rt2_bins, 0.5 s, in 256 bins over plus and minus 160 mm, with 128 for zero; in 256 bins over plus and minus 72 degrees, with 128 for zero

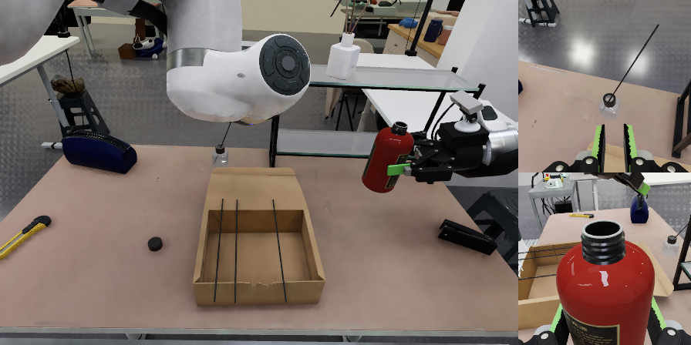R 421 -262 221, 9 97 -24, 100 -9 0, 70. L 539 60 246, 77 24 -59, 28 -96 -2, 21. Camera -54 20 554, 78 -3 -62, 0 -100 4

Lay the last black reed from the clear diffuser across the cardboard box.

0 128 128 128 128 128 128 169 140 135 132 129 121 129 197
